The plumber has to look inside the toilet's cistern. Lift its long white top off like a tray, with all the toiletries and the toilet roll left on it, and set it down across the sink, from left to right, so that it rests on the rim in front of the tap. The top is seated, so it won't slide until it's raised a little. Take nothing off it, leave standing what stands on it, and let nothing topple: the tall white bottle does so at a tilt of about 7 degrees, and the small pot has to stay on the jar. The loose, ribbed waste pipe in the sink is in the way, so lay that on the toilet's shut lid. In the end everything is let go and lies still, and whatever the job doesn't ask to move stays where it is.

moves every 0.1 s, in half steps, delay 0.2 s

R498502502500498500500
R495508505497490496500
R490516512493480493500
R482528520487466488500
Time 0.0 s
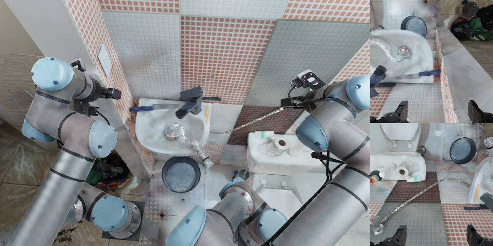C560 R599660359502588548400499507087 L427661373505589546400501509088

R473542528484452483500
R461552538479436476500
R450566545476422470500
R435578554473406467500
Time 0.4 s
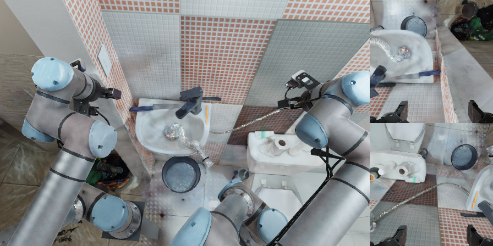C560 R597663361500590544400503495087 L427661373505589546400501509088

R420590561470394463500
R405600564467382460500
R389610567465370456500
R370618567464360454500
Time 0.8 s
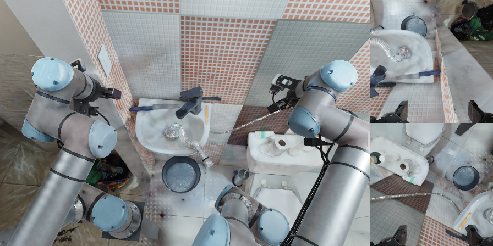C560 R590672367498594534410513458087 L427661373505589546400501509088

R354626564464352450500
R336634559464344450500
R320638550463338448500
R306642539461336447500
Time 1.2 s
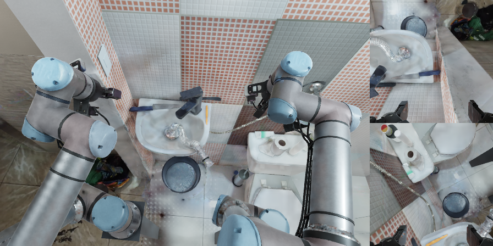C560 R575686375502598519450517415087 L427661373505589546400501509088

R295644525461334447500
R286644510460334445500
R333608503471372459500
R331608491471374457500
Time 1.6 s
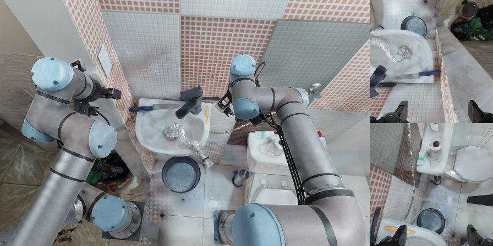C560 R553703380515599508519505402087 L427661373505589546400501509088

R326606477471374457500
R314614466470366453500
R305618451469362449500
R306618439469364447500
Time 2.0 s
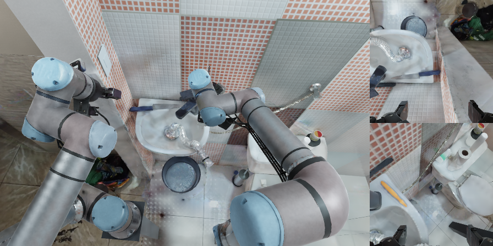C560 R531717380529595507567485428087 L427661373505589546400501509088

R315612429471370447500
R328604424473380448500
R346592423476392452500
R365580425479406457500
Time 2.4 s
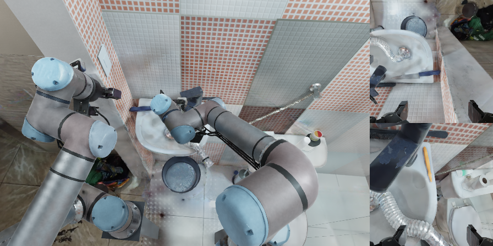C560 R508731373543589516589461477087 L427661373505589546400501509088

R386568431482420463500
R411554442488436470500
R437538458492454479500
R460524473495470487500
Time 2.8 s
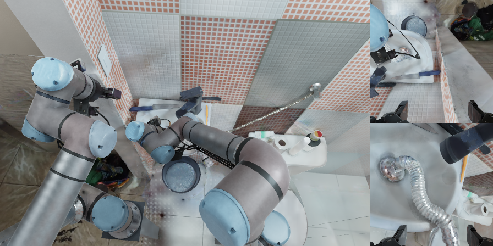C560 R492741364550582527582445518087 L427661373505589546400501509088

R476514484496484493500
R488508492499492496500
R495504495
R498502498
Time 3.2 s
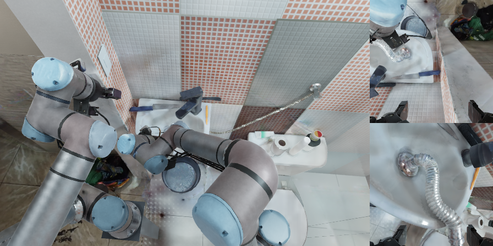C560 R486745360551580533574440531087 L427661373505589546400501509088

hold
hold
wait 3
R502508508500500500481
R505516517498500500481
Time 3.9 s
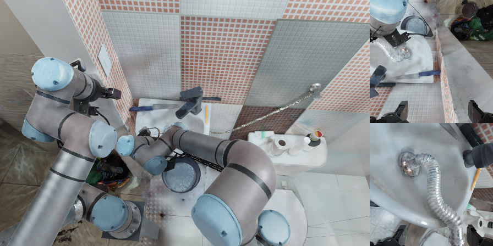C560 R485745360551579534573440532087 L427661373505589546400501509088

R507524525500500500481
R511528533
R511530535500500500493
R511530536
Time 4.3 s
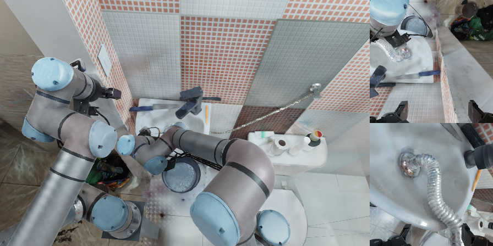C560 R485747361551579533573440532072 L427661373505589546400501509088

R512532538
R511528535
R511530535
R513530534
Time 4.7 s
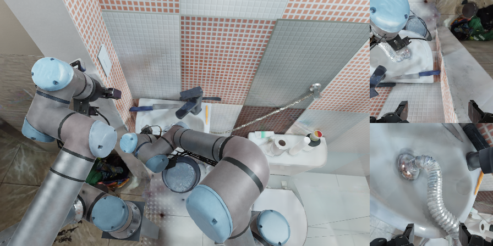C560 R487751365551579534573440532068 L427661373505589546400501509088

R513530534
R513532534
R513532536
R515532536
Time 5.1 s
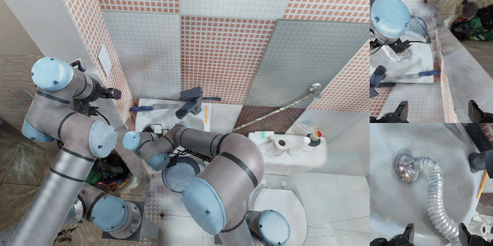C560 R488754369551579534573440532068 L427661373505589546400501509088

R515532536
R513530532
R514530530
R516532529
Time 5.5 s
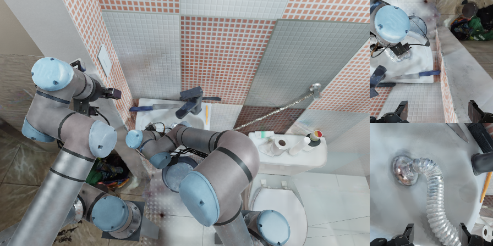C560 R490759373551579533573440532068 L427661373505589546400501509088

R518532529
R520534529
R520536529
R520538529
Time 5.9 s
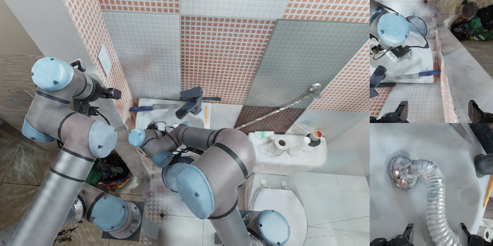C560 R491762376551579534573440532068 L427661373505589546400501509088

R520536527
R519534525
R518532521
R518530519
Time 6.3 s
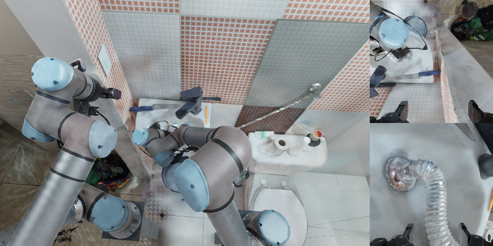C560 R493767379551579534573440532068 L427661373505589546400501509088

R518528517
R517526515
R517522513
R515520513
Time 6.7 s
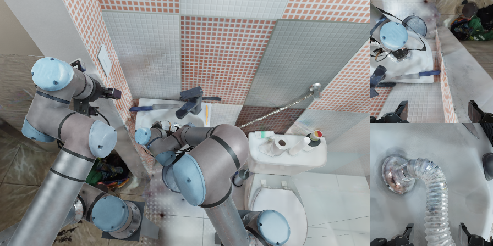C560 R495770382551579534573440532068 L427661373505589546400501509088

R513518512
R513516512
R512516510
R510514508
